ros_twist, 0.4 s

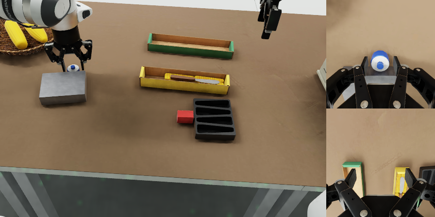R 570 -312 175, -1 -1 -100, -100 6 1, 87. L 528 262 26, 0 0 -100, 18 -98 0, 55. Camera -246 -17 721, 66 -1 -75, 3 -100 4

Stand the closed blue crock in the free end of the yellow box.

right_twist: {linear: {x: 0.000, y: 0.000, z: 0.000}, angular: {x: 0.00, y: 0.00, z: 0.00}}
right_gripper: {position: 0.088}
left_twist: {linear: {x: 0.001, y: -0.001, z: -0.001}, angular: {x: 0.00, y: 0.00, z: 0.00}}
left_gripper: {position: 0.052}
